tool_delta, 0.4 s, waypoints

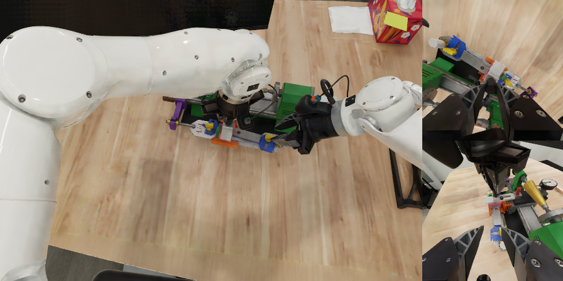R 170 634 355, -66 73 19, 35 7 94, 34. L 47 641 413, -5 99 16, -95 0 -31, 20. Camera 802, 0 88 47, 100 0 0

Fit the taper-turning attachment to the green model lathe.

R500500500500500500501 L500500501505500534480
